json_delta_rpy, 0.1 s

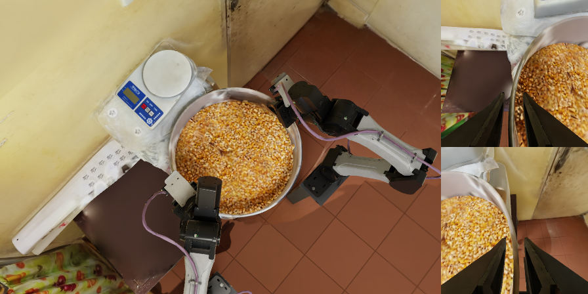R 265 -262 296, 70 7 -71, -2 -99 -11, 27. L 264 100 297, 64 -7 -77, 1 -100 9, 28. Camera 91 108 1303, 18 -16 -97, -70 -71 -2

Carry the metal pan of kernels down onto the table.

{"right": {"grip": 0.26}, "left": {"grip": 0.26}}
